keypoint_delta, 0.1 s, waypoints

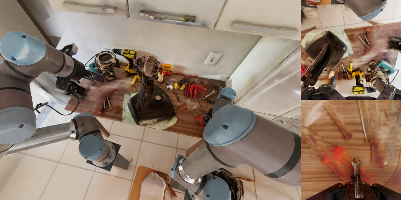R 415 886 326, -6 97 -24, 97 0 -23, 7. L -253 475 400, 16 88 45, -94 0 33, 88. Camera 911, 1 86 51, 100 -1 0

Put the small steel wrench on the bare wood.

R499506498508500500494500504
